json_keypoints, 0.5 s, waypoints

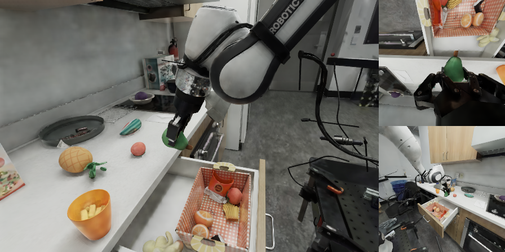R 623 44 304, 38 -5 -92, -4 100 -7, 57. Camera 382 468 577, 37 -82 -44, -92 -40 -4
{"arm": {"points": [577.6, 49.6, 414.5, 624.6, 5.3, 306.3, 621.1, 81.9, 300.8]}}

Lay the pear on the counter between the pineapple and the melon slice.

{"arm": {"points": [786.8, 26.4, 404.5, 852.7, 10.2, 303.9, 851.4, 46.3, 303.8]}}
